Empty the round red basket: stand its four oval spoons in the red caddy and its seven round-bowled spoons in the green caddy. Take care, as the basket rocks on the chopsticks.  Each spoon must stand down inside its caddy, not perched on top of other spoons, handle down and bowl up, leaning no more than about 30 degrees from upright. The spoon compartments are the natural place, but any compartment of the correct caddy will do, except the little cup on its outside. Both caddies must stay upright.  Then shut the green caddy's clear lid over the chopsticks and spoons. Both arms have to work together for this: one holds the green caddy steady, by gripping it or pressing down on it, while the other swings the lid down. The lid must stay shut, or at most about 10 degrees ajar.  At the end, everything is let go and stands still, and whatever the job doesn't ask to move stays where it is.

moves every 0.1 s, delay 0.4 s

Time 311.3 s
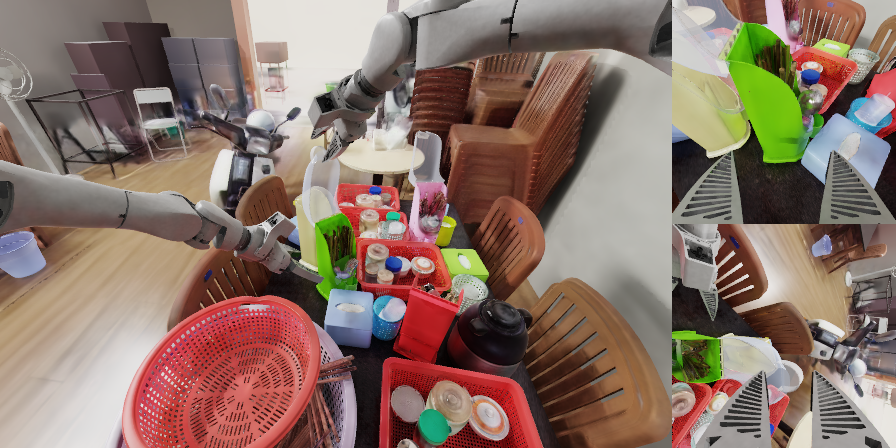C536 R491563424458571557458429557059e586505314 L483643397557573538556499417119e407521308 E500536

L504503502
L503503503
L503502503
L503502503
L502502502
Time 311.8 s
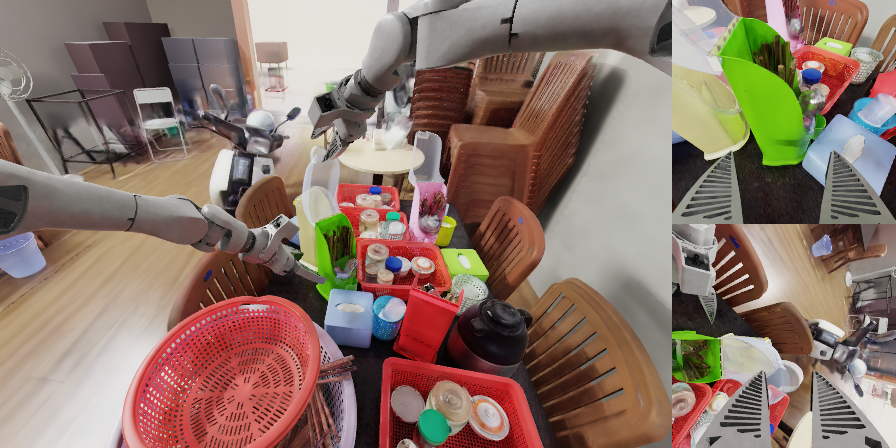C536 R491563424458571557458429557059e586505314 L485645398556573538557500418119e409523309 E500536

L502502502
L502501502
L502501503
L502501503
L503501502
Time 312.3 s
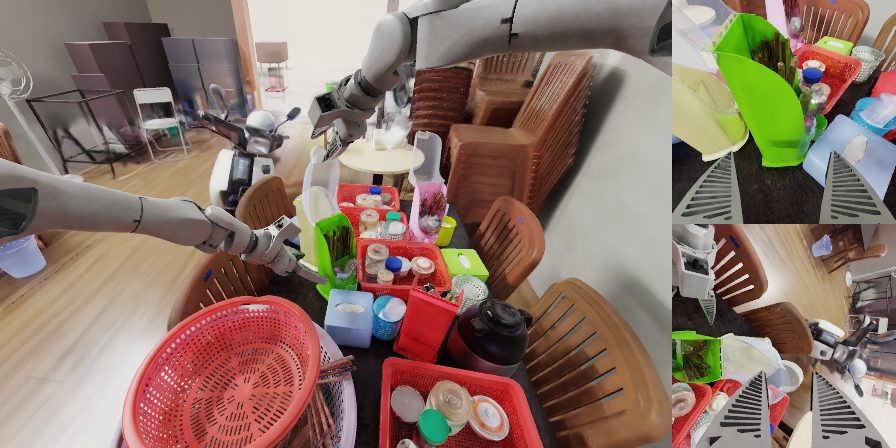C536 R491563424458571557458429557059e586505314 L486647399556573538557500418119e410524310 E500536

L503501502
L502501502
L502501502
L502501502
L502501503
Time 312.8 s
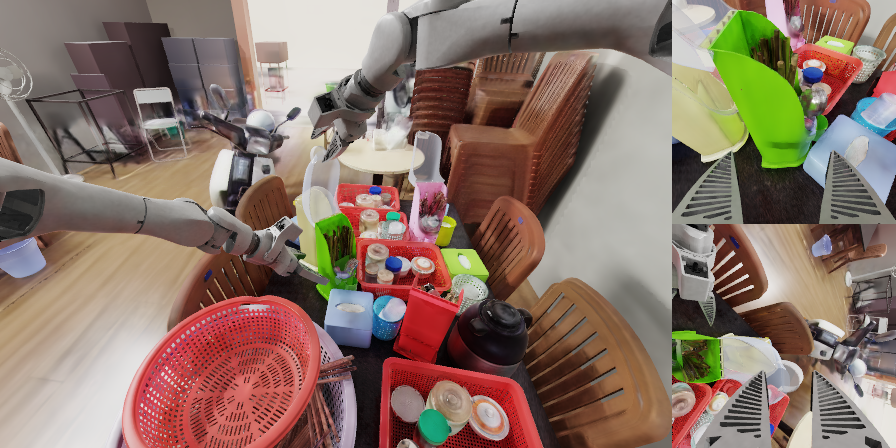C536 R491563424458571557458429557059e586505314 L487648400556573538557500418119e411525311 E500536

L501500502
L501500501
hold
hold
hold
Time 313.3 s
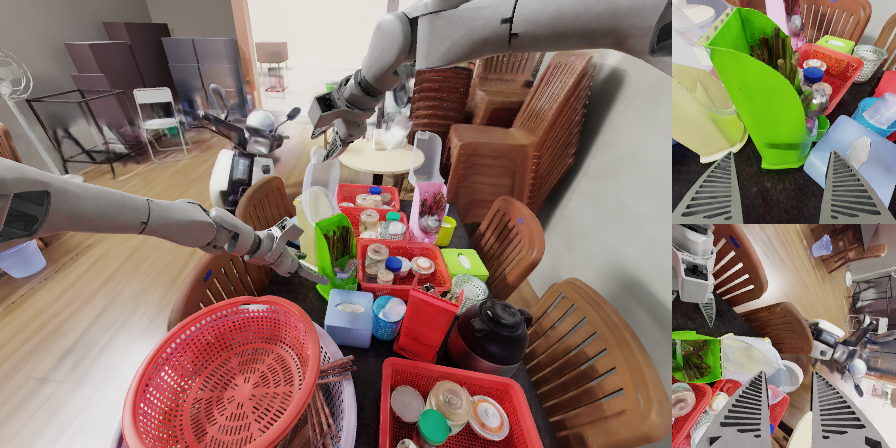C536 R491563424458571557458429557059e586505314 L487648400556573539557500418119e412526311 E500536

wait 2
L504504503
L507508505
L509511506
L508511505
L508511504
L508510502
L508509502
L507507501
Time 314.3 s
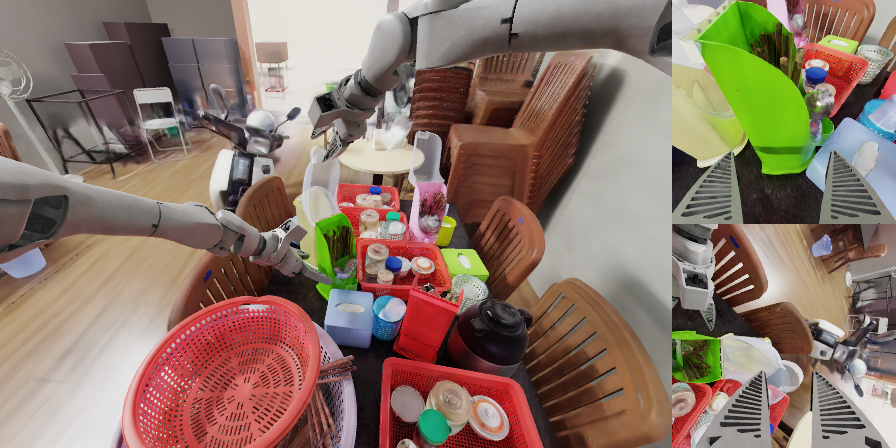C536 R491563424458571557458429557059e586505314 L490651403556573539557500418119e415528313 E500536

L506506501
L505506501
L505505501
L505505501
L505505501
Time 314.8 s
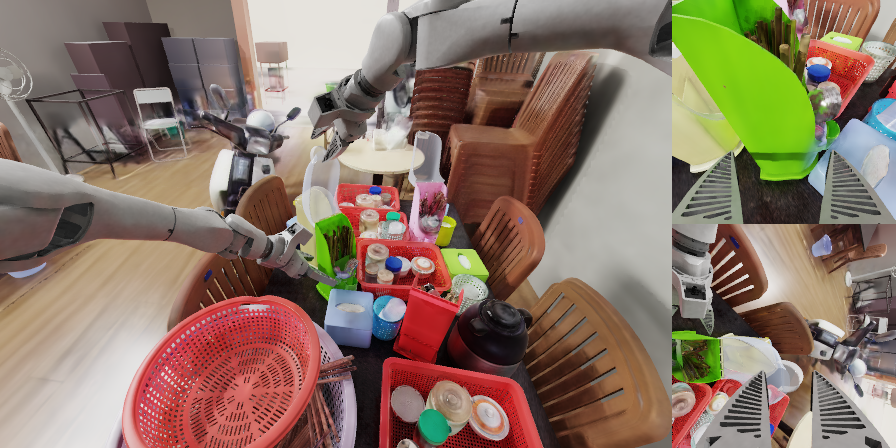C536 R491563424458571557458429557059e586505314 L493655405556573539557500418119e420532315 E500536

L504505500
L504504500
L504503500
L504503500
L503503500
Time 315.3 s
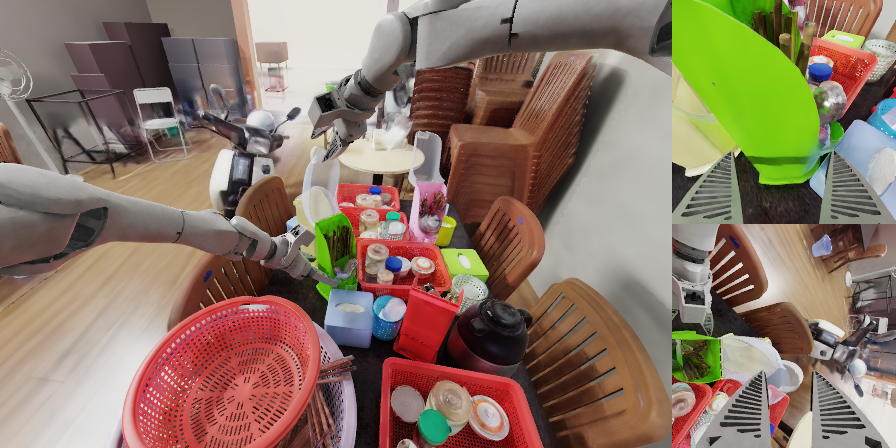C536 R491563424458571557458429557059e586505314 L494657406556573539557500418119e422534316 E500536

L503502500
L503502499
L503502499
L503502500
L503502500
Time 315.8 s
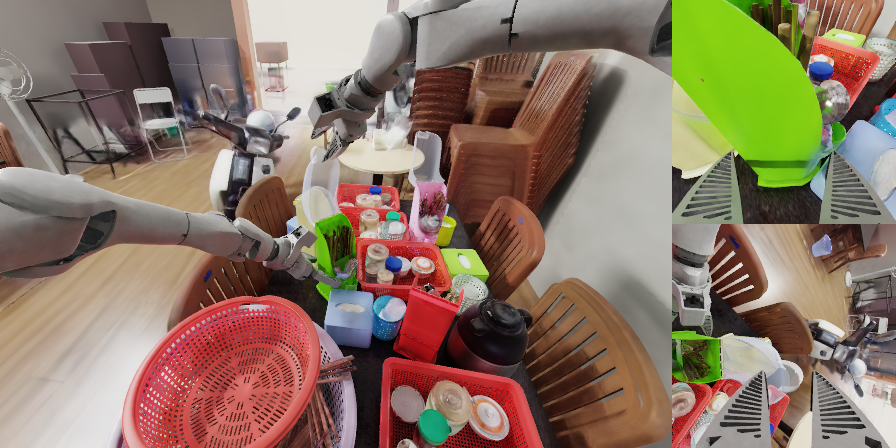C536 R491563424458571557458429557059e586505314 L496659407556573539557500418119e424535317 E500536

L503502500
L502502499
L503502499
L503502500
L503502500
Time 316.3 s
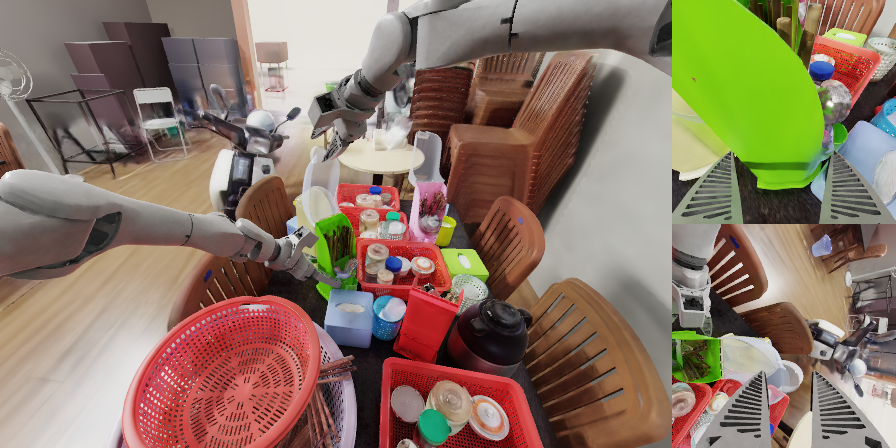C536 R491563424458571557458429557059e586505314 L496660407556573539557500418119e425536317 E500536

L502502500
L502501499499501500495
L502500499499501500495
hold
hold
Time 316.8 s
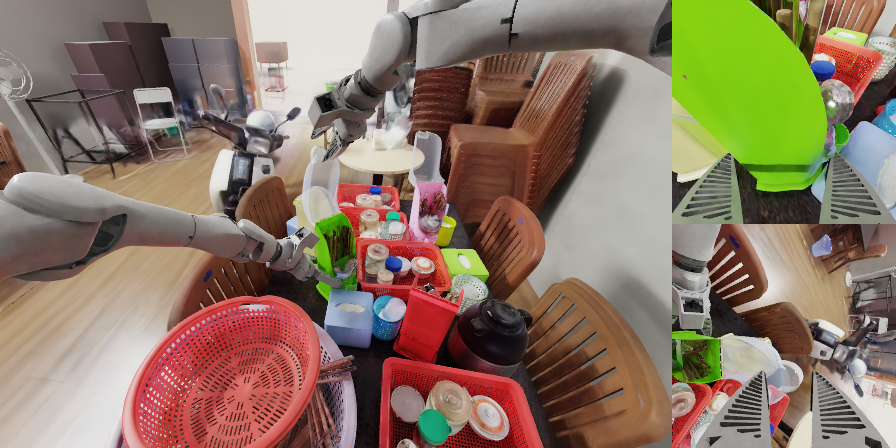C536 R491563424458571557458429557059e586505314 L497661408556573539557500418119e426537317 E500536

hold
hold
L500500499500500500495
L500500499500500500495
L500500499500500500495
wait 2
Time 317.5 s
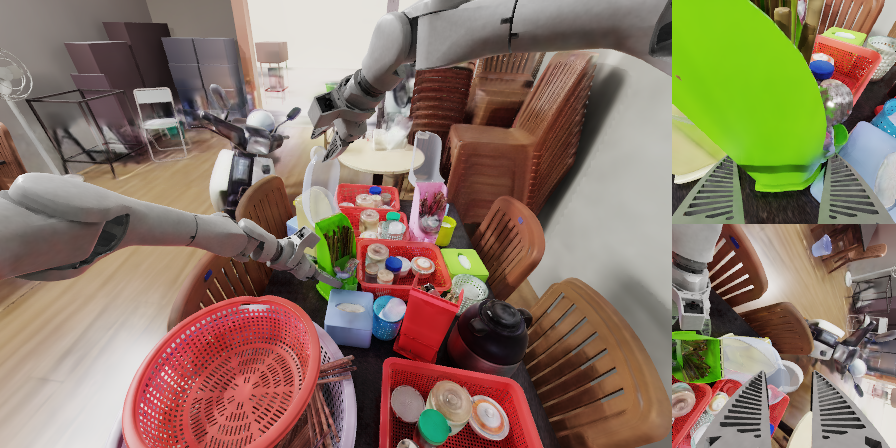C536 R491563424458571557458429557059e586505314 L498661408556573538557500418113e427537318 E500536

hold
hold
hold
L500501500500500500495
L500501500500500500495
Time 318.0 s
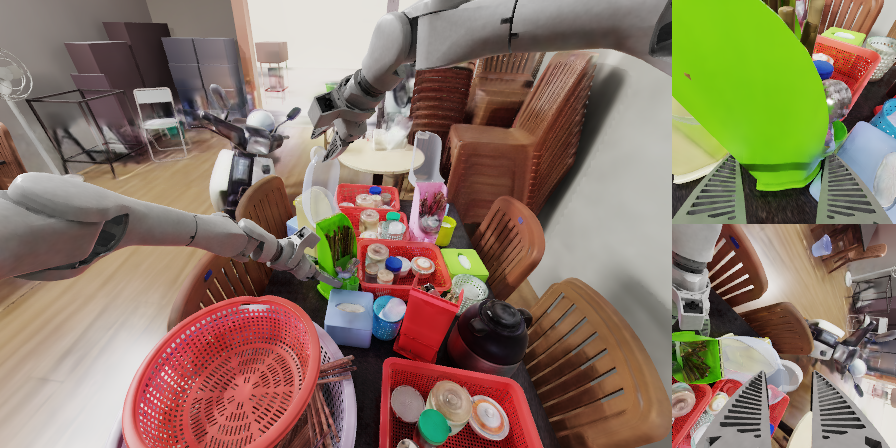C536 R491563424458571557458429557059e586505314 L498661408556573538557499418108e427537318 E500536

L500500500500500500495
hold
hold
hold
hold
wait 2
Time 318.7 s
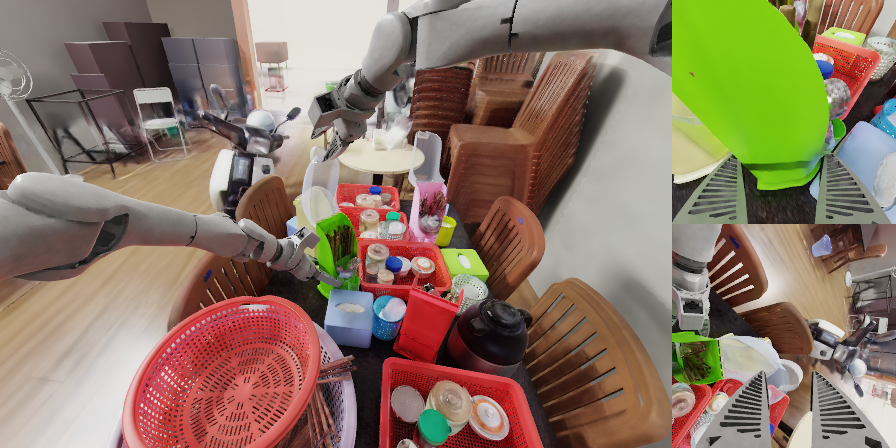C536 R491563424458571557458429557059e586505314 L498661408556573538557499418104e427537318 E500536

hold
R499505504500498500500
R499509508499496500500
R499513509499496499500
R499514509499496499500
R498512507500496499500
R497512507
R494512507
R493513507
R492512507
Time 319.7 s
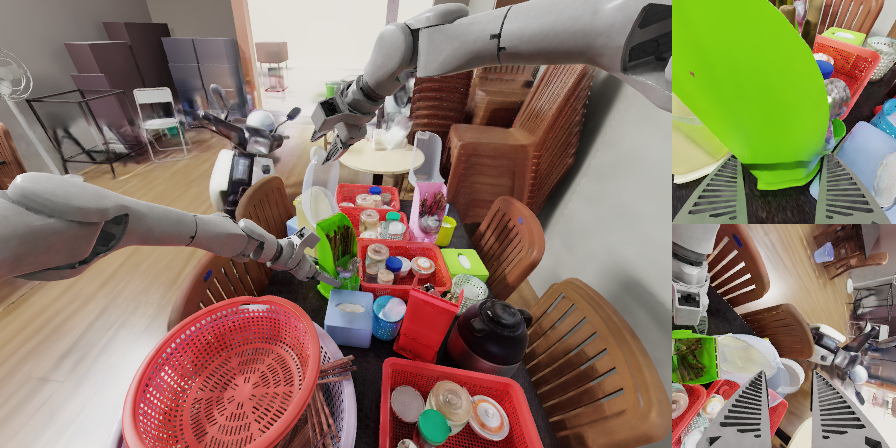C536 R490567428455571554455429555059e583509316 L498661408556573538557499418104e427537318 E500536

R491511508
R497506500
R504503492
R511499490
R514498491
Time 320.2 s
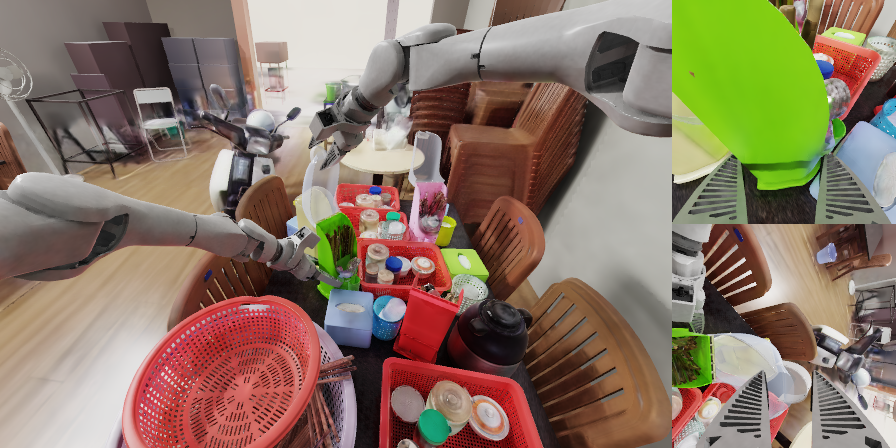C536 R488572432455571554454430555059e579513318 L498661408556573538557499418104e427537318 E500536

R513498491
R513498491
R513498491
R509498495
R509499495
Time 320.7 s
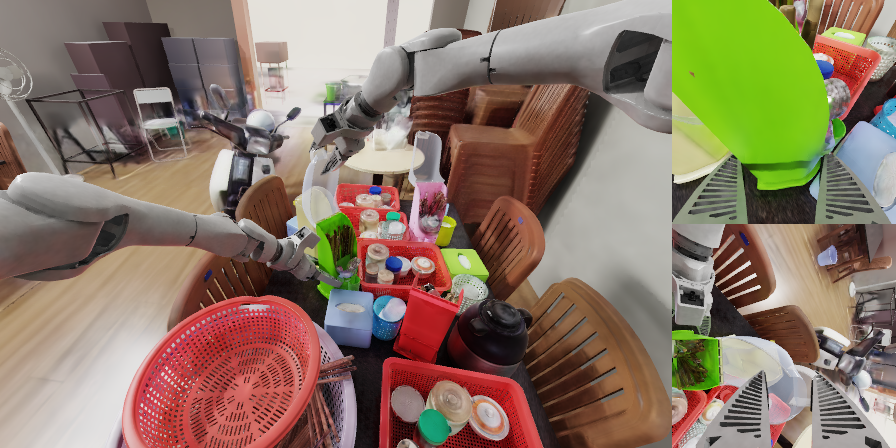C536 R490574428454571553454430554059e583513317 L498661408556573538557499418104e427537318 E500536

R510500492
R513501490
R513501490
R513501490
R514501490
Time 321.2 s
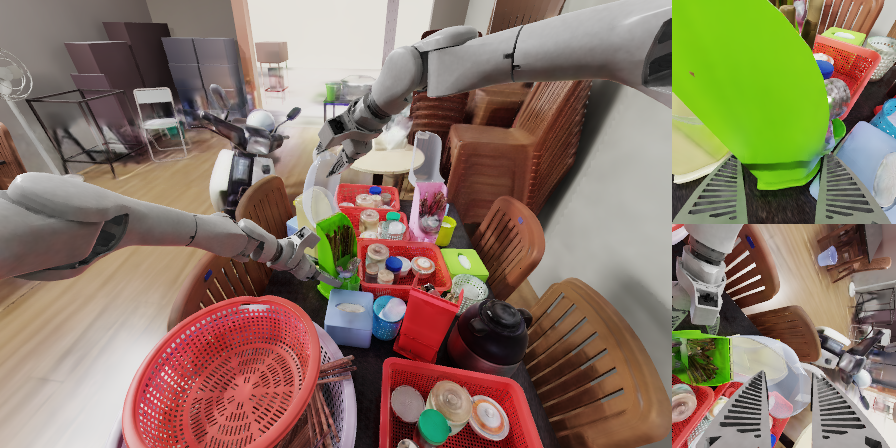C536 R493573423454571553454430554059e590510314 L498661408556573538557499418104e427537318 E500536

R513500491
R512500491500501500495
R512500491500501500495
R512500490
R512500490
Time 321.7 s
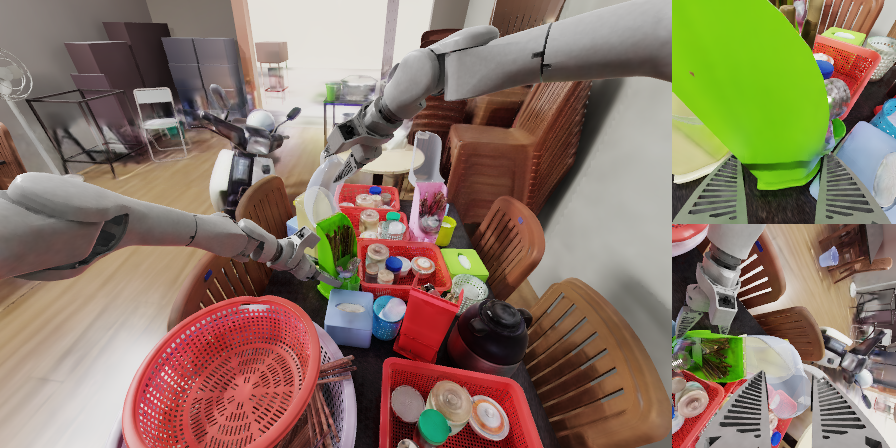C536 R498574417454571553454430555060e597508311 L498661408556573538557499418104e427537318 E500536

R512500490
R513500491
R511499492
R511500493499504503500
R512502494496508505500
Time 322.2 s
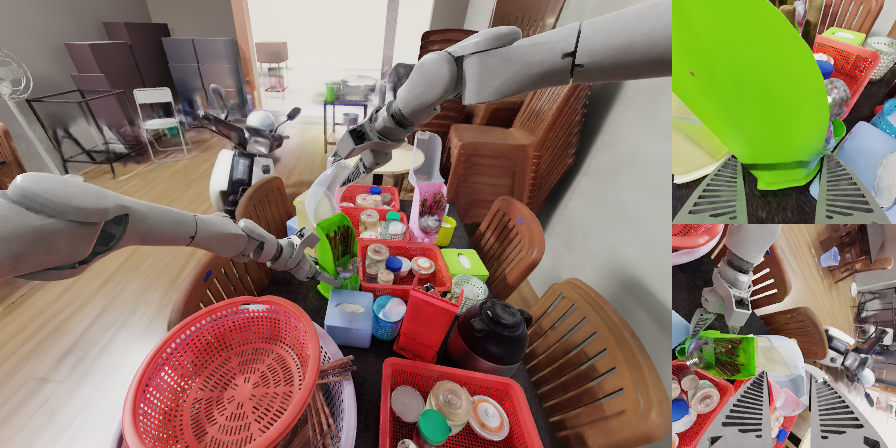C536 R503575412454572553454430555055e603507307 L498661408556573538557499418104e427537318 E500536

R514505493494510507500e511500492
R509502496497506504500
R509502496497506504500
R510504494495508506500
R513505493494509507500
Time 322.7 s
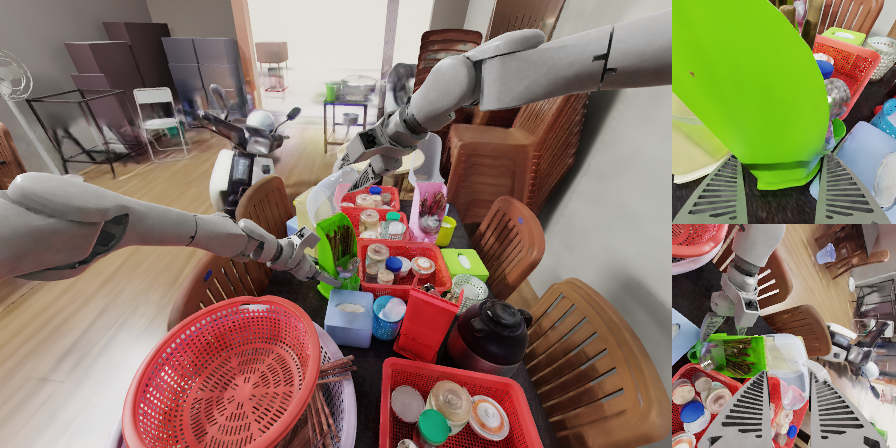C536 R508576407454571553462430561055e608507303 L498661408556573538557499418104e427537318 E500536

R508503496497506505500
R508504496497506504500
R509507493495508506500
R511508493494509507500
R508506495496506505500
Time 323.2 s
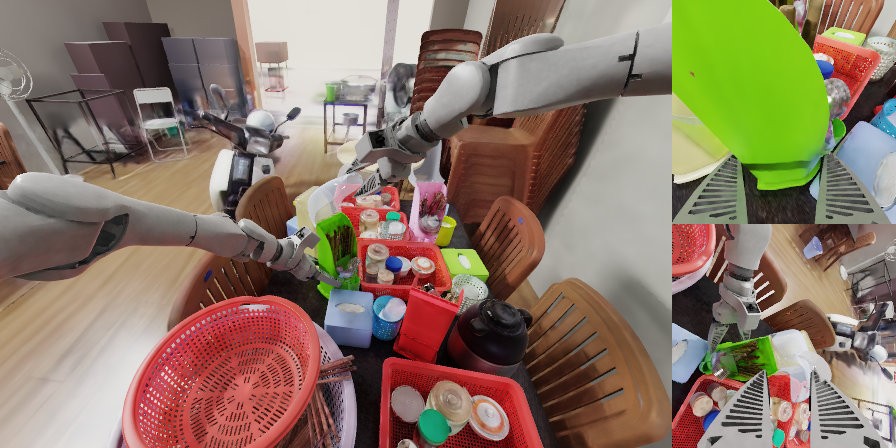C536 R513578404454571553476432570055e612508300 L498661408556573538557499418104e427537318 E500536

R508506496496506504500
R508508494495508506500
R510510494495509506500
R508508495496506505500
R507508495496506505500
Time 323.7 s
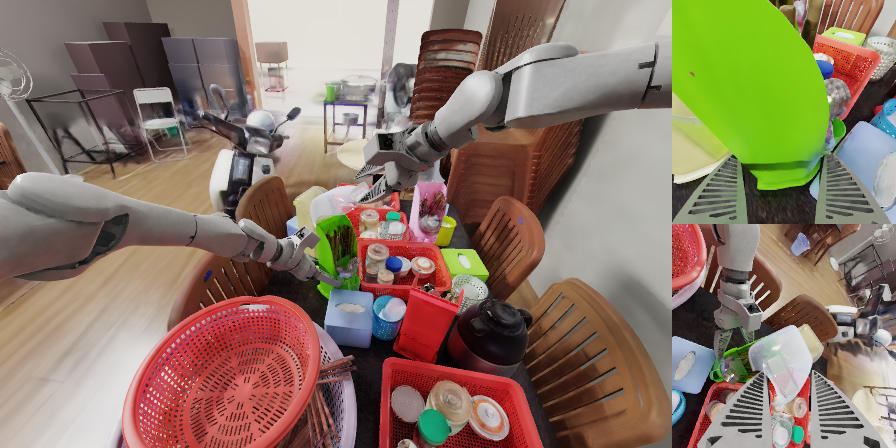C536 R517581402454571553491436577055e615511297 L498661408556573538557499418104e427537318 E500536

R508509494495508506500
R509511493495509506500
R508508495496507504500
R507509495496506505500
R507510495495507506500
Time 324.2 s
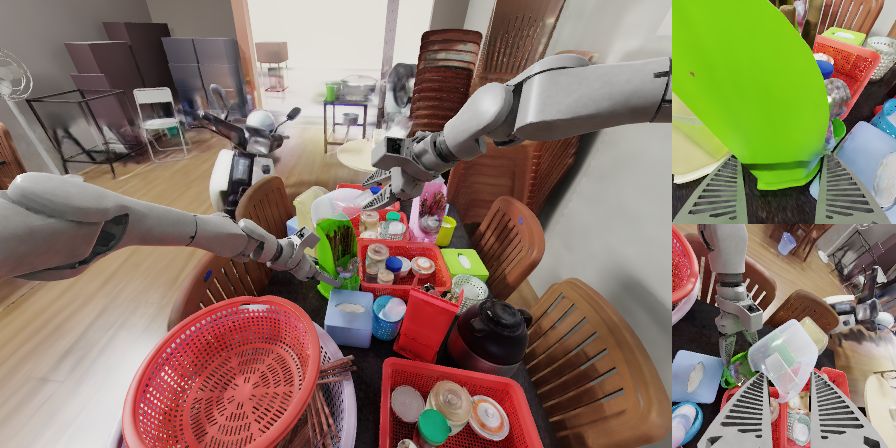C536 R521585399454571553507443582055e618514295 L498661408556573538557499418104e427537318 E500536

R508513494494508506500
R507510496496507504500
R506511496496507505500
R506512495495507506500
R508513494495508506500
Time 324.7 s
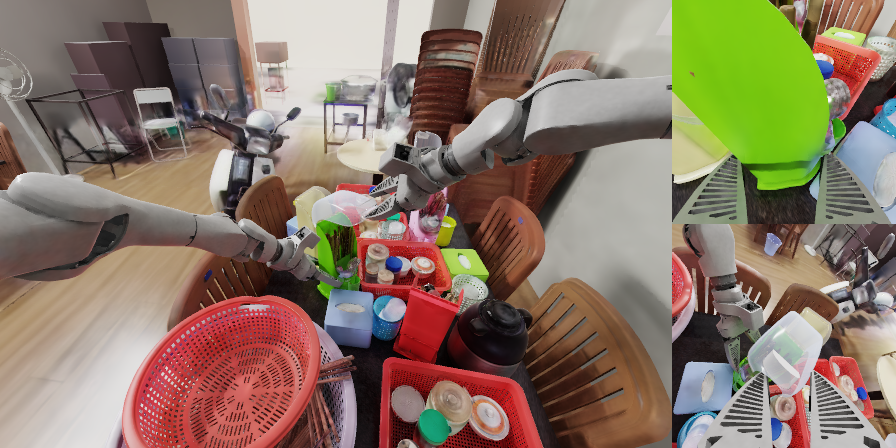C536 R524590396454571554523451584055e621518292 L498661408556573538557499418104e427537318 E500536

R506510496496507505500
R506511496496507505500
R506512496495507505500
R506514495494508506500
R505511496496507505500
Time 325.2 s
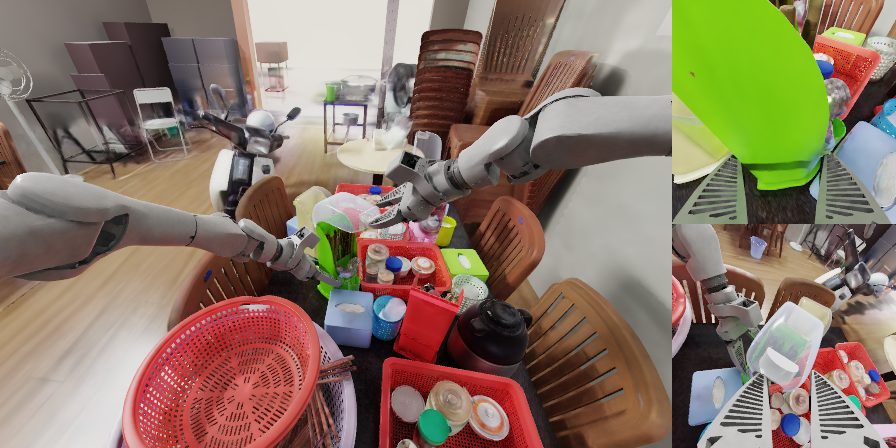C536 R527596394454570554537460584055e623522290 L498661408556573538557499418104e427537318 E500536

R506511497496507505500
R504511496495507506500
R504513496495508506500
R504510498496507505500
R504511497496507505500
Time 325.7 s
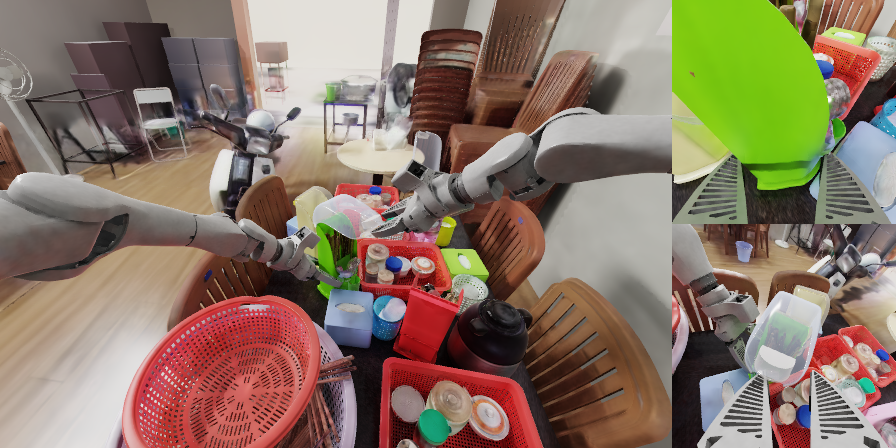C536 R530602392454571554551471581055e625525288 L498661408556573538557499418104e427537318 E500536

R504512497496508506500
R504514497495508507500
R502512497495506506500
R504512498496507505500
R504513498495508505500
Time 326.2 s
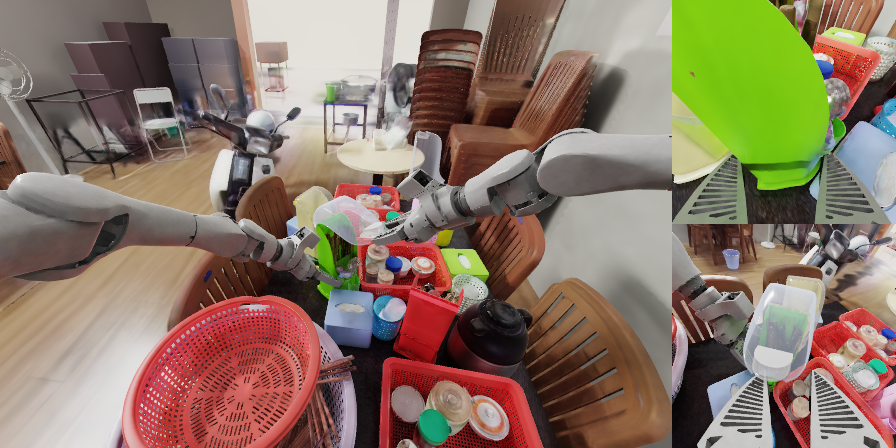C536 R532608390454571554563483576055e626528286 L498661408556573538557499418104e427537318 E500536

R504516496494508506500
R503513497496507505500
R502514498497505501492
R500515497496503499492
R499517496496502497500
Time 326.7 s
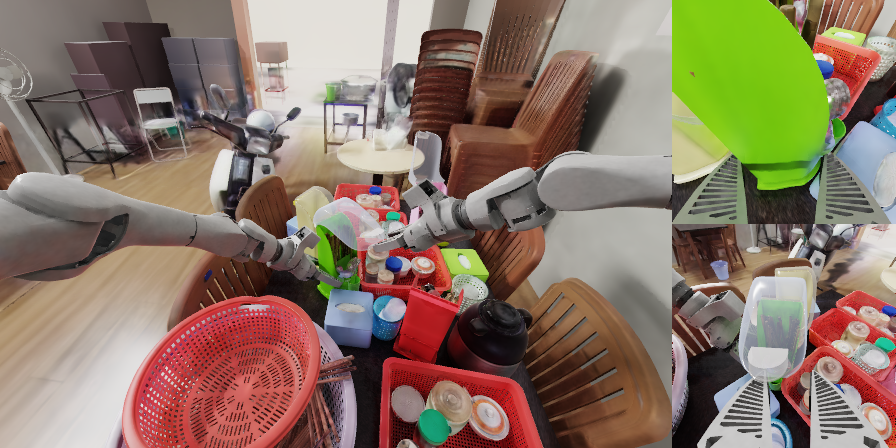C536 R533614388454570554573496568055e626532284 L498661408556573538557499418104e427537318 E500536

R500518496496502496500
R500518496495502496500e492495513
R500518496495502497500
R500510499497502497500
R498511499497502497486
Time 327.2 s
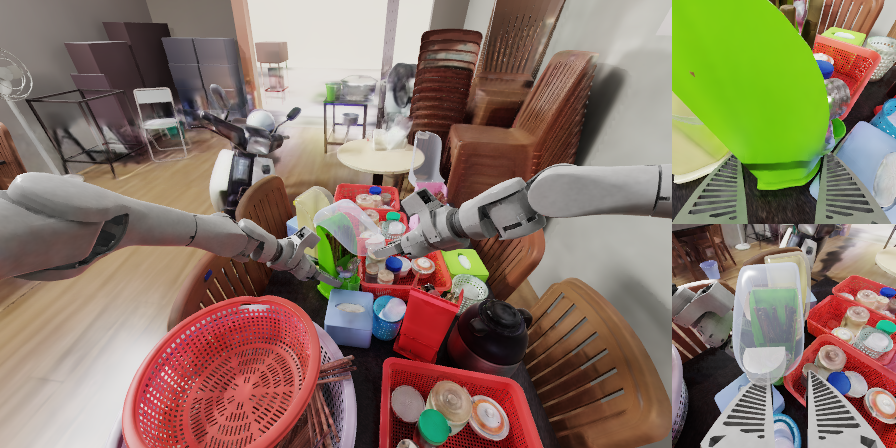C536 R534620388457573553578500563046e625533286 L498661408556573538557499418103e427537318 E500536

R497514499497502497486
R496516499496502497494
R496515499496502497500
R495514500496502497500
R494514500496502497500
